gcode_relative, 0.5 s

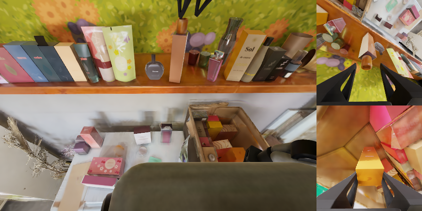R 190 -281 193, -1 1 -100, 60 80 0, 52. L 516 -36 605, 22 13 -97, -49 87 1, 61. Base. Camera 63 60 671, 69 0 -72, 0 -100 0

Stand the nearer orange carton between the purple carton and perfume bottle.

T1 G91 G1 X1.6 Y-1.3 Z68.5 A-0.1 B-0.2 C-0.3 S45.5
T2 G91 G1 X-43.7 Y25.1 Z27.3 A0.1 B-0.4 C-1.3 S60.7
